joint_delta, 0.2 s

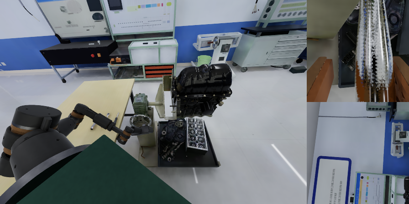R joints 142 14 150 136 101 -88 -33, 106 -494 620, 99 1 15, 15 -1 -99, 72. L joints 40 42 11 -112 -5 64 -132, 431 382 -128, 54 2 -84, 52 -80 32, 29. Base. Head 35 43. Camera 92 32 625, 59 46 -66, 57 -82 -6

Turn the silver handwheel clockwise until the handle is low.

L496509507509483516510498 B500500500
